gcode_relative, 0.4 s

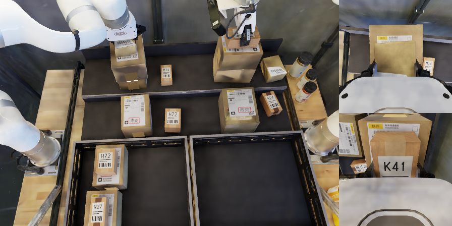R 288 -213 301, 0 -17 -99, 100 3 0, 56. L 294 193 300, 34 3 -94, 11 -99 0, 62. Camera -321 50 988, 43 0 -90, -4 -100 -2

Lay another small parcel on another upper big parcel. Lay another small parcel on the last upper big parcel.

T1 G91 G1 X-0.2 Y0.1 Z-0.5 A0.0 B0.1 C-0.2 S52.4
T2 G91 G1 X0.5 Y0.4 Z1.1 A0.0 B0.0 C0.0 S58.6
